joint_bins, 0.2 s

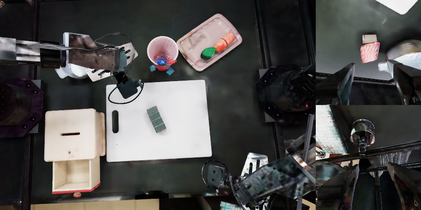R joints 41 8 20 25 80 46, -268 -294 124, -14 -48 -87, 97 -24 -2, 47. L joints 6 15 15 26 72 56, 132 124 85, 37 20 -91, -49 87 -1, 51. Camera -134 -23 712, 17 0 -99, -5 -100 -1

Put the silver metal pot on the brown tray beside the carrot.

132 131 124 129 129 133 196 128 128 128 128 128 128 217
